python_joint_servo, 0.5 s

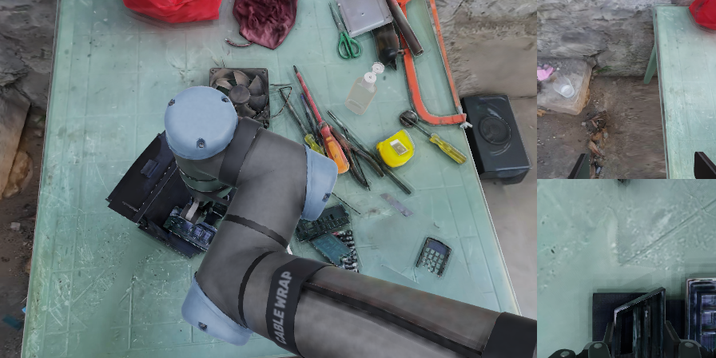R joints -30 -118 -103 -46 89 185, 420 32 32, 3 4 -100, -81 58 0, 43. L joints -45 -52 -111 -86 70 41, 371 476 421, 48 -2 -88, -1 -100 2, 87. Camera 218 -12 692, 33 -9 -94, -11 -99 5
right.servo_j([-0.518, -2.057, -1.792, -0.809, 1.560, 3.236])
right.gripper.move(0.043)
left.servo_j([-0.793, -0.914, -1.943, -1.501, 1.217, 0.714])
left.gripper.move(0.087)

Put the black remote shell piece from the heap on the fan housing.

right.servo_j([-0.518, -2.063, -1.796, -0.799, 1.561, 3.226])
right.gripper.move(0.058)
